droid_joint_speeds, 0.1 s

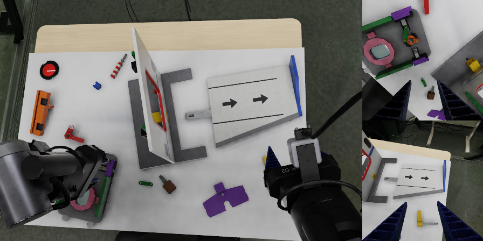R joints 49 -63 -1 -138 -14 20 -56, 243 -320 200, 72 19 -67, 26 -97 0, 57. L joints -13 30 -50 -130 17 100 -35, 194 86 115, 15 -4 -99, 87 -47 15, 49. Camera 155 -203 856, 21 13 -97, 3 -99 -13

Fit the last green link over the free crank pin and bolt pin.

[0.00, 0.00, 0.00, 0.00, 0.00, 0.00, 0.00, 0.44, 0.23, -0.51, 0.18, 0.47, 0.09, -0.24, -0.49, 0.55]
